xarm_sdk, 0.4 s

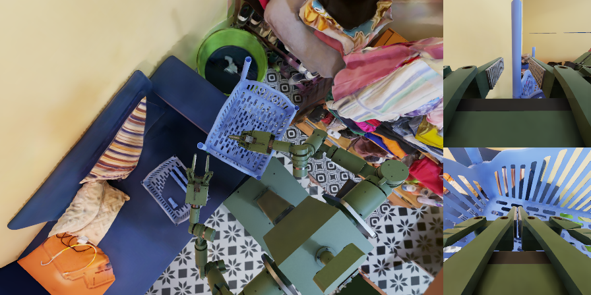R 536 -60 562, 62 41 -67, 55 -84 0, 1. L 555 109 671, 63 -73 26, -76 -65 0, 48. Camera 502 40 1640, 3 -3 -100, -66 -75 0
right.set_servo_cartesian([535.9, -60.1, 561.6, -179.8, -48.2, 33.2])
right.set_gripper_position(14)
left.set_servo_cartesian([554.5, 109.3, 671.3, -0.2, -75.0, 130.7])
left.set_gripper_position(476)

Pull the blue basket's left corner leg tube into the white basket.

right.set_servo_cartesian([538.7, -58.5, 534.1, -179.9, -48.0, 33.2])
right.set_gripper_position(0)
left.set_servo_cartesian([580.9, 77.7, 685.2, -0.3, -75.0, 130.7])
left.set_gripper_position(0)
